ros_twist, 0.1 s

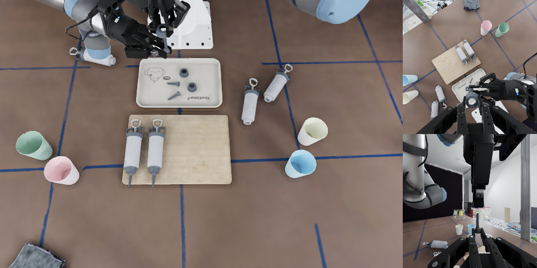R 374 -35 271, 59 81 1, 81 -59 1, 19. L 376 -31 351, 0 0 -100, -58 -81 0, 32. Camera 861 11 809, -41 6 -91, 6 100 4

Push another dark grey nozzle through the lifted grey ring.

right_twist: {linear: {x: 0.000, y: 0.000, z: 0.000}, angular: {x: 0.00, y: 0.00, z: 0.00}}
right_gripper: {position: 0.000}
left_twist: {linear: {x: -0.001, y: 0.002, z: -0.084}, angular: {x: 0.00, y: 0.00, z: 0.00}}
left_gripper: {position: 0.000}
